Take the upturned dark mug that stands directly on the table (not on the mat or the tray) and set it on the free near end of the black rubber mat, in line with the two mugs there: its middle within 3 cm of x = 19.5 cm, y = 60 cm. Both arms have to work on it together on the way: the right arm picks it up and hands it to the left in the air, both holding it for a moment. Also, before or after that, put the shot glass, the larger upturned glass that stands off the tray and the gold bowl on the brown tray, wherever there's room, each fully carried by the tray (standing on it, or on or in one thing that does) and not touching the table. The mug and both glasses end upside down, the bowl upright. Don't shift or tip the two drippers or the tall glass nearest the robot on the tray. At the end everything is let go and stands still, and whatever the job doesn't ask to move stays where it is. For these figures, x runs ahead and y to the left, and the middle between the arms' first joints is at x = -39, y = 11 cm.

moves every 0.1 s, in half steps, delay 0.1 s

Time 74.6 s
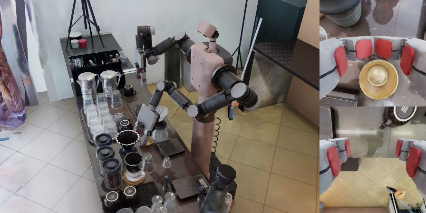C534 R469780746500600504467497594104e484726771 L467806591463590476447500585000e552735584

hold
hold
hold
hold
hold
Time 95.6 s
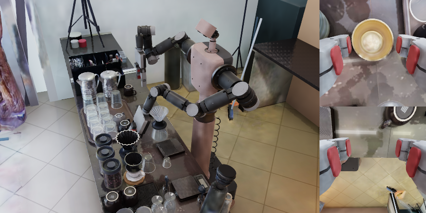C534 R469780746500600504467497594105e484726771 L457810599462593499476491597106e550728576

hold
hold
hold
hold
hold
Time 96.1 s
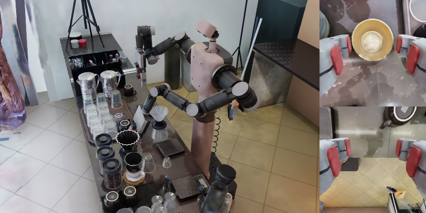C534 R469780746500600504467497594105e484726771 L457810599462593499476491597106e550728576

L503490503
L504478508
L506462513
L508452518
L529428508500514506500
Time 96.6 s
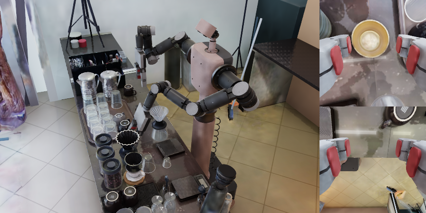C534 R469780746500600504467497594104e484726771 L459803602462593499477492597106e550727575

L546412495500528513500
L529450489499518508500
L508490496
L500500500
hold
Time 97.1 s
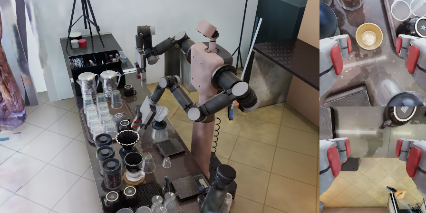C534 R469780746500600504467497594104e484726771 L464791601458590503489491599106e551730569

hold
hold
hold
hold
hold
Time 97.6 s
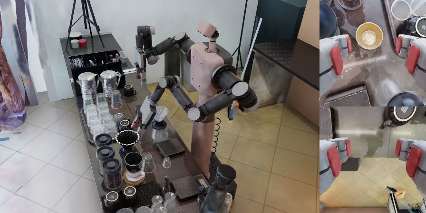C534 R469780746500600504467497594105e484726771 L464791601458591503489491599106e551730569

hold
hold
hold
L503502499501502498500e501500498
L512504496504504495500e503504492
L526506492506508494500e507512486
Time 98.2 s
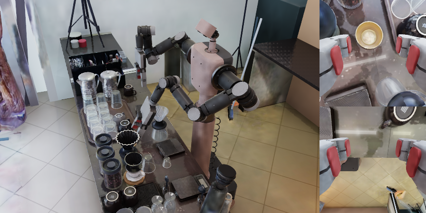C534 R469780746500600504467497594103e484726771 L466792601459591506491490599106e552730567

L536506488509512493500e513518477
L545506482512516490500e514520473
L551500478516520491500e520524469
L552494474517522495500e526530465
L555488467517524500500e528532463
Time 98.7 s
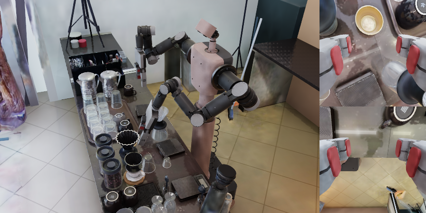C534 R469780746500600504467497594104e484726771 L478792596468592523508479597106e556736561

L557482459517526506500e533534463
L557476453515526512500e537534462
L554474445511526517500e538530465
L555472437510528520500e540528466
L553472434504524525500e539526469
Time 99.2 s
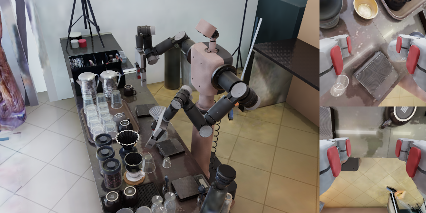C534 R469780746500600504467497594105e484726771 L494785583467584542537470588106e565744551

L552474432499520527500e539526474
L555480430494520528500e539522476
L548484432490518526500e535518479
L545490440487516523500e532514482
L540492448487512519500e529512485
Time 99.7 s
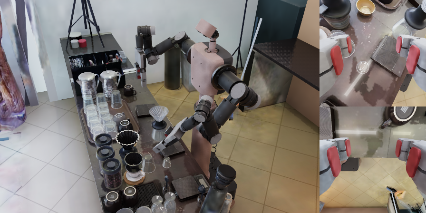C534 R469780746500600504467497594105e484726771 L508780566456578545560488580106e574749545

L535494457488508517500e523510489
L527496467491506512500e517508493
L515498482494504506500e508502495
L505500493e503502499
hold
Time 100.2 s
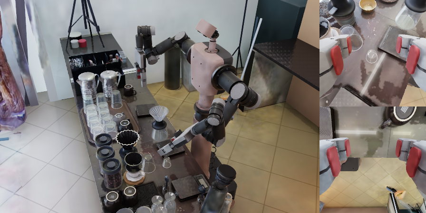C534 R469780746500600504467497594104e484726771 L514779559451577541564500576106e579751543

hold
hold
hold
hold
hold
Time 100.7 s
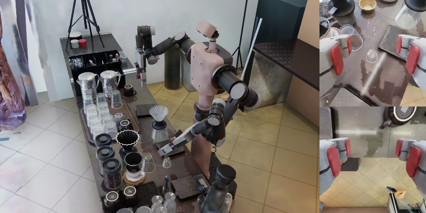C534 R469780746500600504467497594103e484726771 L514779559451577541564500576106e579751543

hold
hold
hold
hold
hold
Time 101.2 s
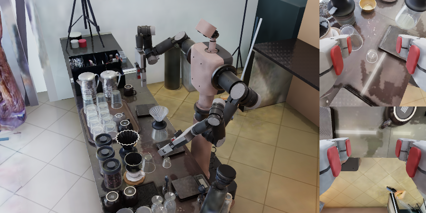C534 R469780746500600504467497594105e484726771 L514779559451577541564500576106e579751543

hold
hold
hold
hold
hold
hold
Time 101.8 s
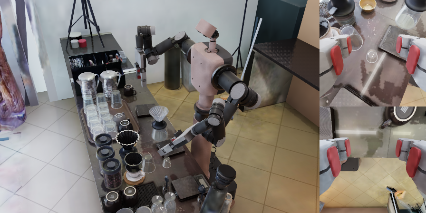C534 R469780746500600504467497594104e484726771 L514779559451577541564500576106e579751543

hold
hold
hold
hold
hold
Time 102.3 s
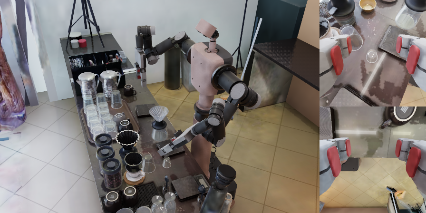C534 R469780746500600504467497594104e484726771 L514779559451577541564500576106e579751543

hold
hold
hold
hold
hold
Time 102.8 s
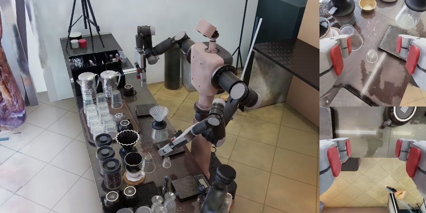C534 R469780746500600504467497594105e484726771 L514779559451577541564500576106e579751543

hold
hold
hold
hold
hold
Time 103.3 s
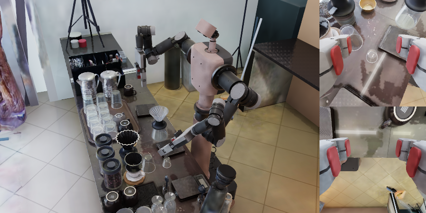C534 R469780746500600504467497594104e484726771 L514779559451577541564500576106e579751543

hold
hold
hold
hold
hold
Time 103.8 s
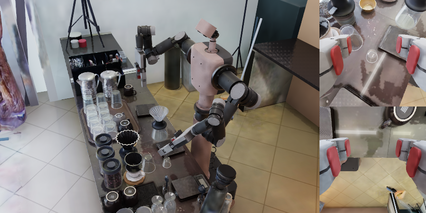C534 R469780746500600504467497594103e484726771 L514779559451577541564500576106e579751543

hold
hold
hold
hold
R500502494e501500498
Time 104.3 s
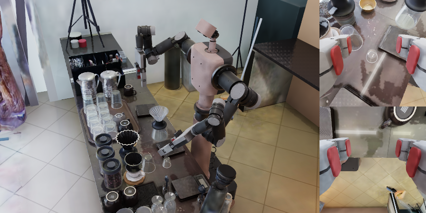C534 R469780746500600504467497594105e483726771 L514779559451577541564500576106e579751543

R502504471494498498500e499500491
R503508444491494497500e499500485
R502512418487492495500e498500476
R502512394483490494500e498500470
R501512373481488495500e499500461
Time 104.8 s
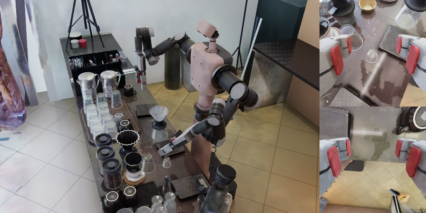C534 R470782728504600493462508592105e483726766 L514779559451577541564500576106e579751543

R500512360478488496500e499500457
R497512344477486500500e501500451
R491512342478484503500e503498450
R487510336476484506500e504498446
R481506334477484511500e507498445
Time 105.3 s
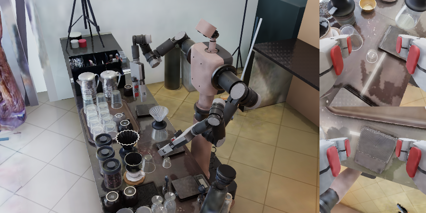C534 R467785685505596472450527582103e484726753 L514779559451577541564500576106e579751543

R476504330477482515500e510494442
R473500333478480520500e512494443
R470498340479480524500e515494446
R473490350480480527500e516494449
R476484360481478529500e518492449
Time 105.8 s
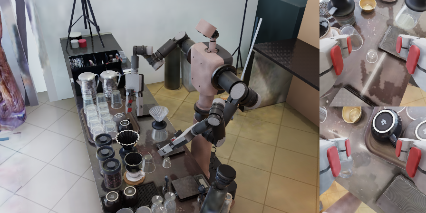C534 R459784640494587452430531564104e487724738 L514779559451577541564500576106e579751543

R479478365482478532500e520490450
R483474377486480533500e521488454
R490470386487478531500e520488456
R494470404488480528500e519490464
R497470420490484526500e517490472
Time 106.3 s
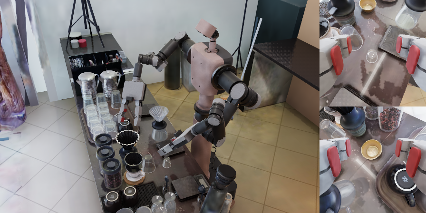C534 R455777608481575437412515545105e492721727 L514779559451577541564500576106e579751543

R502474437493486521500e513492477
R504480455495490515500e511494483
R503488475497494509500e505496491
R501496492e501498496
hold
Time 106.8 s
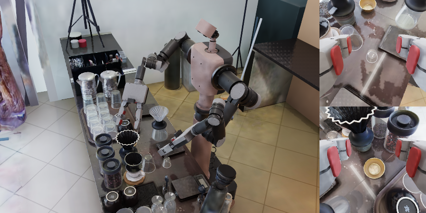C534 R455772597477569432407506537105e494720723 L514779559451577541564500576106e579751543

hold
hold
hold
hold
hold
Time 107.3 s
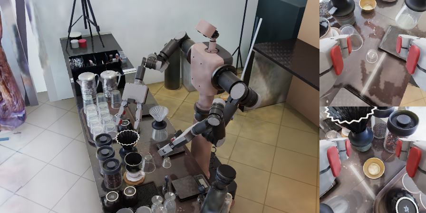C534 R455772597477569432407505537105e494720723 L514779559451577541564500576106e579751543

hold
hold
hold
hold
hold
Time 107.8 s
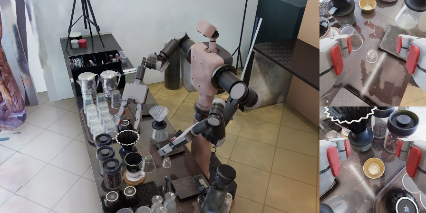C534 R455772597477569432407505537104e494720723 L514779559451577541564500576106e579751543

hold
hold
hold
hold
hold
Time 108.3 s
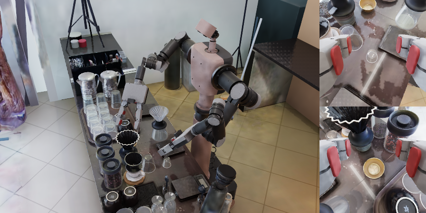C534 R455772597477569432407505537104e494720723 L514779559451577541564500576106e579751543

hold
hold
hold
hold
hold
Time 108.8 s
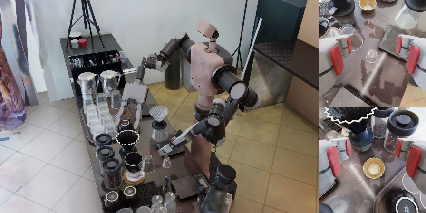C534 R455772597477569432407505537105e494720723 L514779559451577541564500576106e579751543

hold
hold
hold
hold
hold
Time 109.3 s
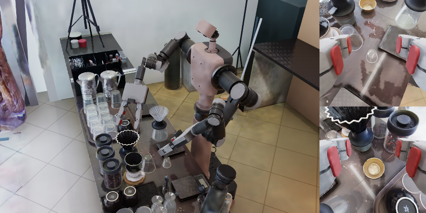C534 R455772597477569432407505537105e494720723 L514779559451577541564500576106e579751543

hold
hold
hold
hold
hold
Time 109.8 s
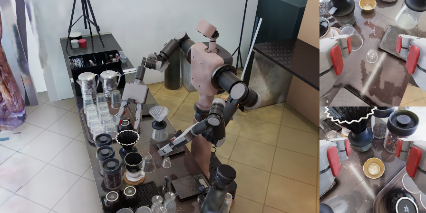C534 R455772597477569432407505537104e494720723 L514779559451577541564500576106e579751543

hold
hold
R502512501
R502524501500500500505
R501528503
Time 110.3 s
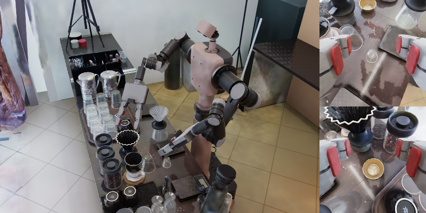C534 R455774597477569432407505536105e494721723 L514779559451577541564500576106e579751543

R501530503
R501530503
R501530503
R501518503
R501518503
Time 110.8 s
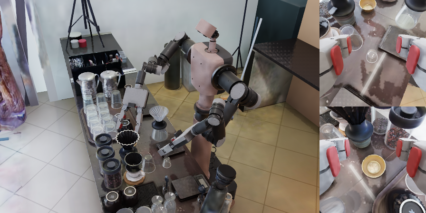C534 R455781598477569432407505536106e495726724 L514780559451577541564500576106e579751543

R501524503
R501530503
R501528503e512522496
R501526503e512522496
R502524501
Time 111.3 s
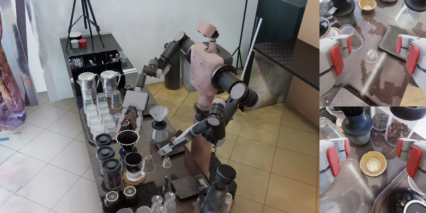C534 R455788598477569432407505537106e496730725 L514780559451577541564500576106e579751543

R502520501
R501518503
R501518503
R502516501
R499514502
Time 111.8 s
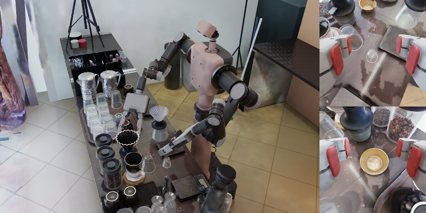C534 R456792598477569431407505536106e497733725 L514780559451577541564500576106e579751543

R499512502
R502512501
R502510501
R499510502
R499508502
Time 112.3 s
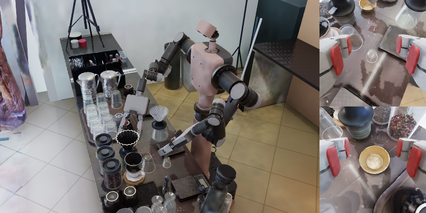C534 R456795598477569431407505536106e497735726 L514780559451577541564500576106e579751543

R499508502
R500506500
R502506501
R502506501
R500506500
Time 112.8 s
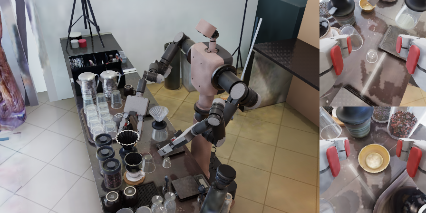C534 R456796598477569431407505536106e498736726 L514780559451577541564500576106e579751543

R499506502
R499506502
R500504500
R500504500
R500506500
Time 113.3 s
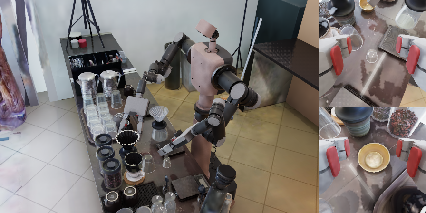C534 R456798599477569431407505536106e498736726 L514780559451577541564500576106e579751543

R500506500
R502504501
R502504501
R500504500
hold
